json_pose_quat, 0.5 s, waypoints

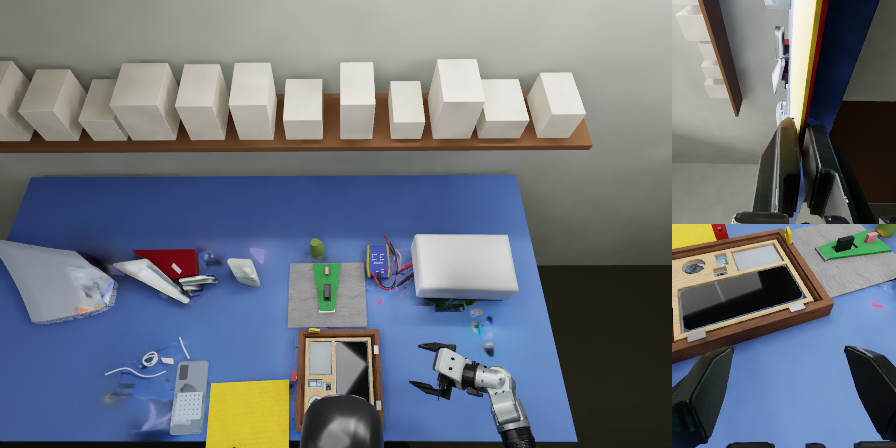R 226 -156 94, 26 82 -50, 95 -31 -1, 75. L 38 248 2, 94 33 0, -1 0 -100, 3. Camera 49 15 1095, 46 2 -89, 4 -100 -1
{"right": {"position": [0.226, -0.156, 0.094], "rotation": [0.298, -0.703, -0.508, -0.399], "gripper": 0.075}, "left": {"position": [0.038, 0.248, 0.002], "rotation": [0.575, -0.577, 0.412, -0.409], "gripper": 0.003}}

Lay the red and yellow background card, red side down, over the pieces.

{"right": {"position": [0.226, -0.156, 0.093]}, "left": {"position": [0.042, 0.244, 0.064], "rotation": [0.566, -0.572, 0.425, -0.415], "gripper": 0.000}}
